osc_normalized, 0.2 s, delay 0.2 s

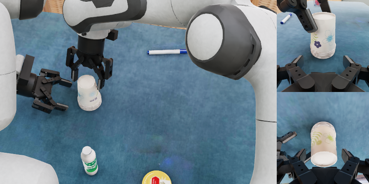R 441 236 92, -41 7 -91, -20 -98 1, 77. L 421 302 31, 18 -87 -46, -98 -21 1, 85. Camera -166 -49 892, 60 13 -79, 21 -98 0

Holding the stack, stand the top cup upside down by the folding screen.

[-0.001, -0.001, -0.002, -0.001, -0.003, -0.004, -0.41, -0.001, 0.002, 0.002, 0.000, 0.000, 0.000, -1.00]
